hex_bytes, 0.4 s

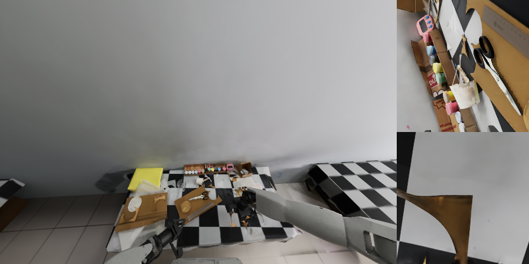R 251 874 226, -19 98 -8, -20 4 98, 6. L -86 808 154, 68 42 59, -32 91 -28, 31. Base. Camera 973, 0 64 77, 100 0 0

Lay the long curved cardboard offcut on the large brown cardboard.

A308A88148228C6882FE58EA7808BD7EF9948C3A54800800800
